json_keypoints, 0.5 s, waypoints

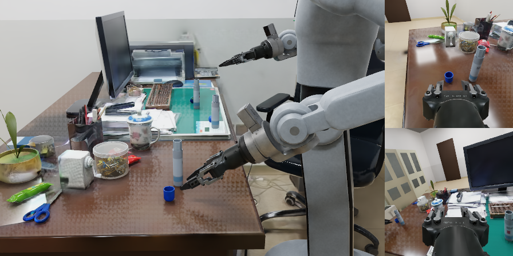R 371 -161 234, 70 68 -23, 63 -74 -26, 43. L 268 431 53, 81 6 -58, 8 -100 0, 49. Camera -62 1186 488, 36 -87 -34, -92 -38 -1
{"right": {"points": [287.0, -242.4, 261.7, 351.3, -138.2, 241.8, 390.5, -184.3, 225.6]}, "left": {"points": [170.9, 423.0, 122.0, 271.1, 396.4, 52.5, 265.9, 465.0, 52.7]}}

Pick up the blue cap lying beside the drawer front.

{"right": {"points": [300.7, -221.7, 256.2, 360.2, -113.8, 242.7, 401.8, -156.9, 225.6]}, "left": {"points": [213.5, 436.6, 93.6, 314.3, 411.2, 24.8, 308.5, 478.5, 24.7]}}
